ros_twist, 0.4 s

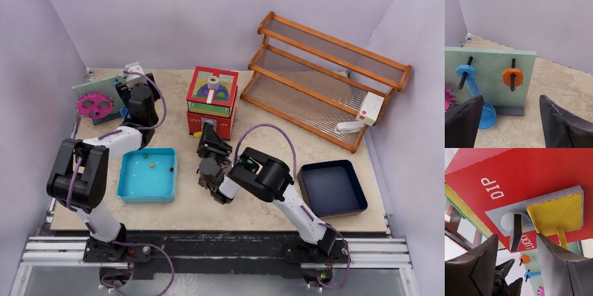R 389 37 98, 98 -17 0, 6 33 -94, 44. L 494 274 205, 92 39 -10, 39 -92 5, 64. Camera -155 3 963, 48 -2 -88, 0 -100 2

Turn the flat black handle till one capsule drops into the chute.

right_twist: {linear: {x: 0.000, y: 0.000, z: -0.002}, angular: {x: -0.01, y: 0.01, z: 0.00}}
right_gripper: {position: 0.041}
left_twist: {linear: {x: -0.001, y: 0.001, z: 0.002}, angular: {x: -0.01, y: -0.01, z: 0.00}}
left_gripper: {position: 0.063}
